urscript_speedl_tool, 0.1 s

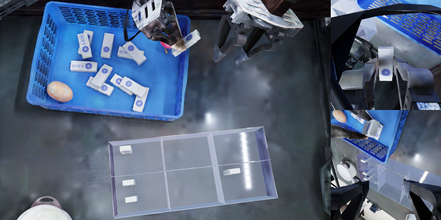R 134 516 229, -46 81 -35, 84 53 13, 48. L 53 562 276, 66 66 -37, -5 53 85, 20. Camera 729, 4 97 24, 100 -4 0

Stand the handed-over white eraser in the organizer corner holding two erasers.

speedl(in_tool([0.131, -0.009, -0.055, 0.70, 0.11, 1.07]), a=5) # right
rq_move(59) # right
speedl(in_tool([-0.045, -0.024, 0.031, 0.07, -0.15, 0.03]), a=5) # left
rq_move(255) # left
